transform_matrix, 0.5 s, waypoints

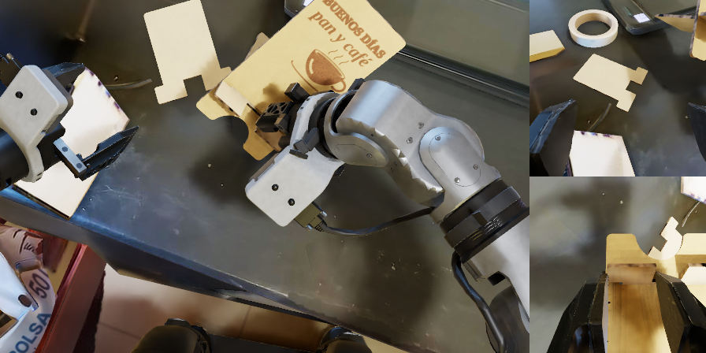R 314 15 107, 7 47 -88, 43 79 45, 32. L 315 185 110, 67 -56 -49, -62 -78 5, 77. Camera 154 0 881, 15 3 -99, 17 -99 0
right matrix: -0.902 0.425 0.072 0.314 0.408 0.785 0.466 0.015 0.142 0.450 -0.882 0.107; gripper: 0.032
left matrix: 0.412 -0.618 0.669 0.315 -0.273 -0.785 -0.557 0.185 0.869 0.046 -0.492 0.110; gripper: 0.077

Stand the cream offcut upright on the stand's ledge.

right matrix: -0.979 0.205 0.022 0.299 0.205 0.978 0.046 -0.012 -0.012 0.050 -0.999 0.081; gripper: 0.000
left matrix: 0.801 -0.327 0.502 0.274 -0.250 -0.944 -0.216 0.227 0.544 0.047 -0.837 0.058; gripper: 0.080
